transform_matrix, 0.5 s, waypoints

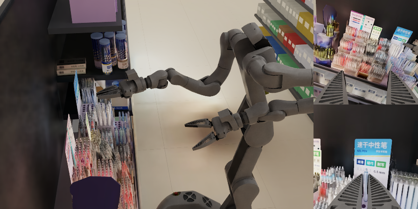R 723 -25 371, 96 29 -5, 29 -96 4, 12. L 316 263 302, 95 1 -32, 11 -95 28, 119. Camera 621 1561 1385, -10 -82 -56, -99 12 0
right matrix: 0.036 0.289 0.957 0.723 0.054 -0.956 0.287 -0.025 0.998 0.041 -0.050 0.371; gripper: 0.012
left matrix: 0.303 0.105 0.947 0.316 0.301 -0.954 0.010 0.263 0.904 0.282 -0.320 0.302; gripper: 0.119

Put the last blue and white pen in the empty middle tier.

right matrix: 0.038 0.290 0.956 0.735 0.054 -0.956 0.287 -0.022 0.998 0.041 -0.051 0.396; gripper: 0.013
